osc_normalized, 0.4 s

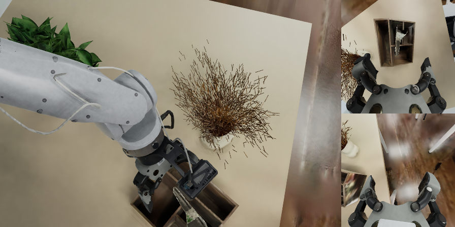R 462 -244 193, 81 13 -58, 14 -99 -3, 121. L 381 111 203, -5 -47 -88, -99 11 0, 119. Camera 236 7 905, 36 27 -90, 60 -80 0

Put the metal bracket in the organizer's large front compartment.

[0.000, 0.000, 0.000, 0.000, 0.000, 0.000, -1.00, 0.004, -0.050, -0.004, 0.010, 0.019, -0.044, -0.99]
